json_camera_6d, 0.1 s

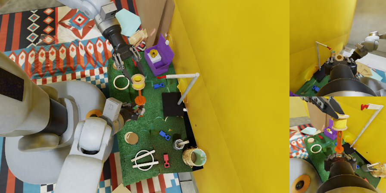R -22 38 729, 42 -24 88, 86 40 -31, 28. L -27 -67 594, 48 87 7, -82 48 -31, 50. Camera 848, 0 -35 -94
{"right": {"position": [-0.022, 0.038, 0.729], "rotation": [0.279, -0.885, -0.374, 0.863, 0.401, -0.307], "gripper": 0.028}, "left": {"position": [-0.027, -0.067, 0.594], "rotation": [0.302, -0.090, -0.949, -0.823, 0.477, -0.307], "gripper": 0.050}}

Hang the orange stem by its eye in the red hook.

{"right": {"position": [-0.022, 0.038, 0.729], "rotation": [0.280, -0.884, -0.374, 0.862, 0.403, -0.307], "gripper": 0.015}, "left": {"position": [-0.024, -0.060, 0.605], "rotation": [0.305, -0.083, -0.949, -0.823, 0.478, -0.306], "gripper": 0.039}}
